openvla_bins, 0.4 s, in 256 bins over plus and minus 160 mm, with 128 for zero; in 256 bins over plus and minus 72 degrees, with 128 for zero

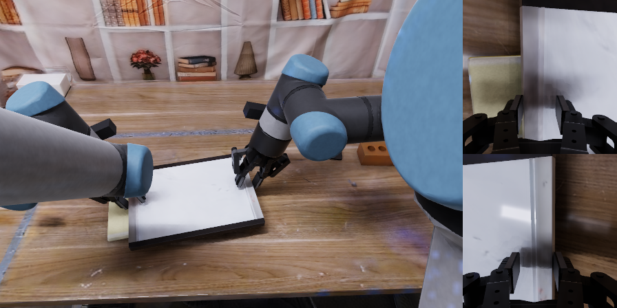R 39 59 769, -32 71 62, 93 10 36, 32. L -216 96 732, 32 62 71, 92 -37 -9, 33. Camera 646, 0 -71 -71

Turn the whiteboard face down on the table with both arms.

69 147 128 128 127 127 96 69 144 121 128 127 128 96
